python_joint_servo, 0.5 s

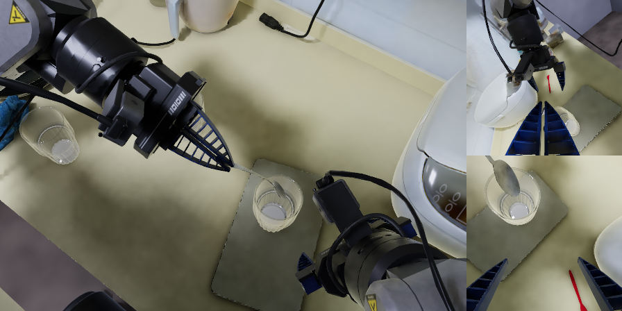R joints -15 -73 15 -125 111 -67 69, 359 -249 142, 33 29 -90, 86 -48 17, 101. L joints -31 31 -18 -117 -92 -67 -11, 318 -70 287, 0 -94 -34, -80 20 -57, 4. Camera 155 -199 717, 37 26 -89, 57 -82 0
right.servo_j([-0.263, -1.272, 0.265, -2.181, 1.944, -1.167, 1.205])
right.gripper.move(0.101)
left.servo_j([-0.534, 0.544, -0.306, -2.044, -1.607, -1.173, -0.183])
left.gripper.move(0.004)

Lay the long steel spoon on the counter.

right.servo_j([-0.286, -1.134, 0.266, -2.237, 1.913, -1.145, 1.394])
right.gripper.move(0.102)
left.servo_j([-0.589, 0.740, -0.131, -2.139, -1.493, -1.261, 0.005])
left.gripper.move(0.000)
